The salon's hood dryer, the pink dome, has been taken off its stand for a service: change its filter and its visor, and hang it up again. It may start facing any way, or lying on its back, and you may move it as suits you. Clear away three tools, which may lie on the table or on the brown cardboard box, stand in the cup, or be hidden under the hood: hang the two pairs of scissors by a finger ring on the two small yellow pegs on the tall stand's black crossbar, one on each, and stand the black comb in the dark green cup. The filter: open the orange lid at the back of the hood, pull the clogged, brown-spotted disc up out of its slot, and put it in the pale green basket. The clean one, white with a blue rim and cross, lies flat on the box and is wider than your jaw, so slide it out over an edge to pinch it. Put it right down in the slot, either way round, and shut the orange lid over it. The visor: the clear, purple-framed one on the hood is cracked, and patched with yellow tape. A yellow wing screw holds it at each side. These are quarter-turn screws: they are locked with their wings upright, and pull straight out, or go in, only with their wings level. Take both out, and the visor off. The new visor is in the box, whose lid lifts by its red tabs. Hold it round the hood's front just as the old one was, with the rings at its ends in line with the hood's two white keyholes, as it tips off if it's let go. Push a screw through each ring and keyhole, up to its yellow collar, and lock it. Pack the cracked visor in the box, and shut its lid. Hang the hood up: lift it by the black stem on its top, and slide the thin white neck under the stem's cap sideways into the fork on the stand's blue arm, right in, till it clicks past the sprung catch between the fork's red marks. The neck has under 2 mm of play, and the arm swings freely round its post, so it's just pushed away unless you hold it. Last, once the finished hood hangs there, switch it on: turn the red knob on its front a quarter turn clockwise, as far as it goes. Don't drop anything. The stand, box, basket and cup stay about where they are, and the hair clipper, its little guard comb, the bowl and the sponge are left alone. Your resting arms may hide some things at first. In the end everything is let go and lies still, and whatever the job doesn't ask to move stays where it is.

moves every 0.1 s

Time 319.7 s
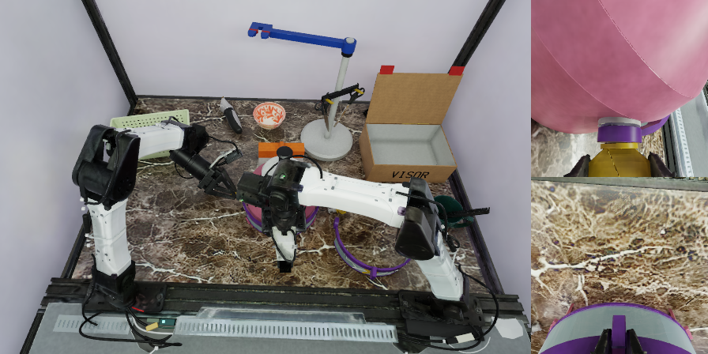C557 R510692332504600503400504499010 L477693362578546458502431428041

R499500498 L496497490474501498490
L496497490477501498490
L496496490480500499490
L496497491486500499490
L496497491491500499490
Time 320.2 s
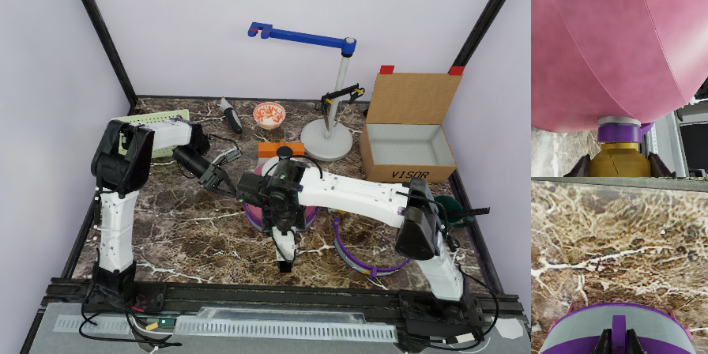C557 R510692332504600503400504498010 L477693362579534448501415447041

L497497491494501500490
L497497492495501500490
L497497493495501500490
L498497493496501499490
L498497494496500499490
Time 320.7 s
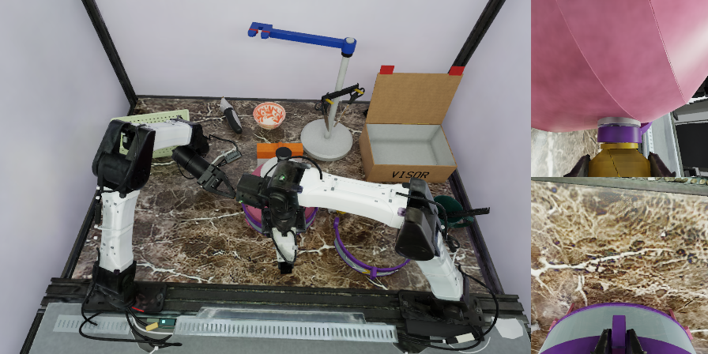C557 R510692331504600503400504497010 L477693361578532446501414449041

L499497495
L499497497
L500497497
L500497498
R501500502 L500497498
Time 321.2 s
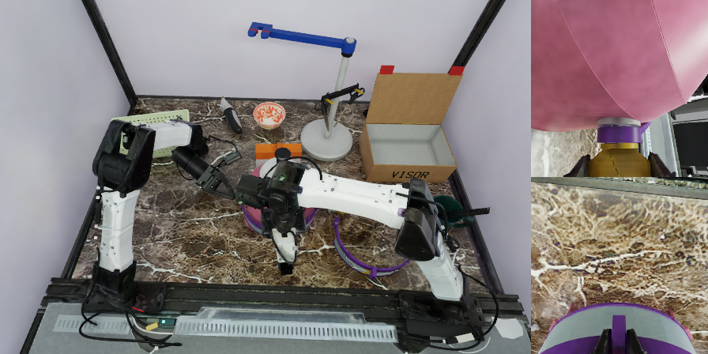C557 R509692331504600502400504495010 L476693360578531446501413451041

R501501502 L501497499
R501501502 L501498499
R501501503 L501498500
R501501503 L501498500
R501501503 L501498501
R501501502 L501498501
R501501502 L501498501
R501501502 L501498501
R501501502 L501498501
R501501502 L500498501
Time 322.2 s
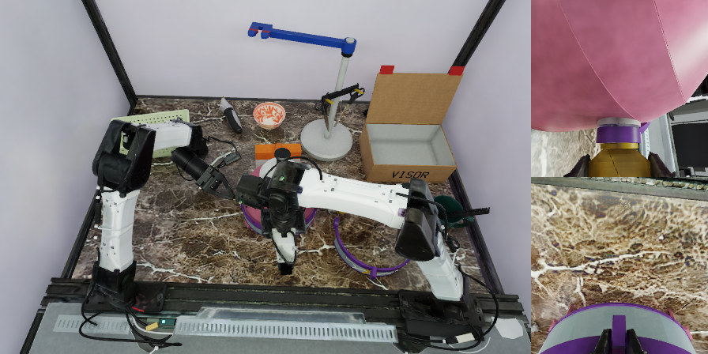C557 R509692331504600502400504496010 L476693359578531446501412452041

R501500502 L500498501
R501500502 L500498501
L501498500
R501500501501501500526 L501498501
R501500500501501500526 L501498501
R501500500501501500522 L500498501
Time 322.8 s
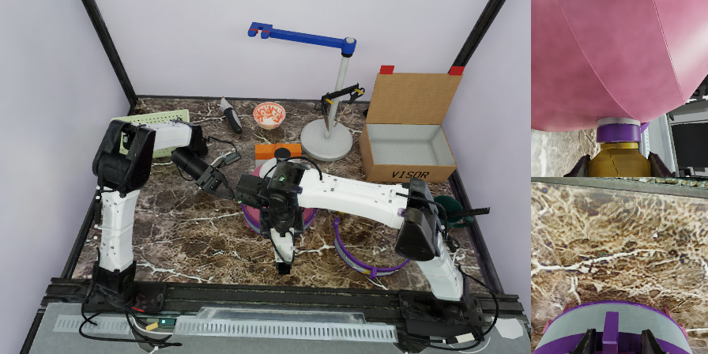C557 R508693331501600503400502496034 L476693359578531446501412452041

R504500500 L500498501
R505499501 L500498501
R505498501 L501498501
R504487498 L501498500
R503475494
